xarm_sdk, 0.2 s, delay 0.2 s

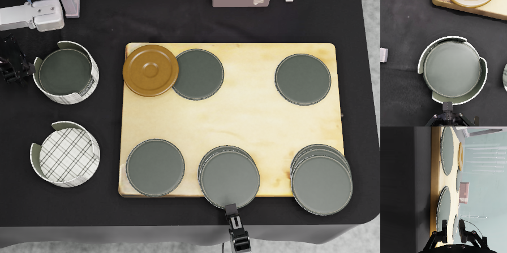R 252 -252 58, 93 23 -28, 27 7 96, 19. L 512 128 44, 7 -25 -97, -96 -27 0, 0. Camera 157 -201 873, 29 3 -96, 3 -100 -2
right.set_servo_cartesian([252.2, -252.4, 58.3, 106.4, 0.0, 104.0])
right.set_gripper_position(235)
left.set_servo_cartesian([511.9, 127.5, 43.9, 179.9, -14.9, -74.3])
left.set_gripper_position(0)

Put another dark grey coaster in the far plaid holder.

right.set_servo_cartesian([243.5, -263.4, 48.6, 106.4, 0.0, 102.4])
right.set_gripper_position(248)
left.set_servo_cartesian([511.9, 127.5, 43.8, 179.9, -14.9, -74.3])
